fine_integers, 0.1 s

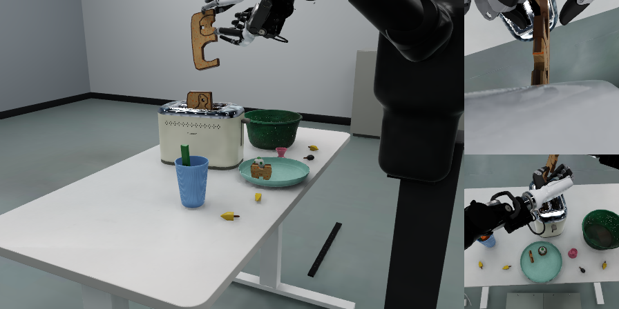R 616 -43 395, 61 15 -78, 11 96 27, 10, tips -45 126 182, -48 161 201, -49 123 148, -68 130 137, -88 137 128. L 555 -18 341, 98 9 -18, 3 -94 -33, 32, tips 36 111 189, 39 179 200, 43 125 148, 65 130 141, 85 134 133. Camera -102 1095 403, 46 -83 -31, -88 -48 0
61607,-4251,39546,2520,24731,2998,1006,-4465,12650,18153,-4824,16116,20104,-4909,12324,14825,-6816,12975,13748,-8750,13667,12787,55463,-1809,34087,-22068,2778,-18032,3190,3627,11061,18925,3880,17855,20045,4335,12522,14790,6465,13035,14066,8547,13433,13312

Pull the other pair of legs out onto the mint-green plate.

61594,-4236,39534,2531,24732,2993,0,-4464,12653,18152,-4825,16104,20101,-4909,12324,14824,-6816,12975,13748,-8750,13667,12787,55341,-2585,34597,-21878,3008,-18338,3832,3628,11067,18925,3881,17848,20045,4335,12522,14790,6465,13035,14066,8547,13433,13312
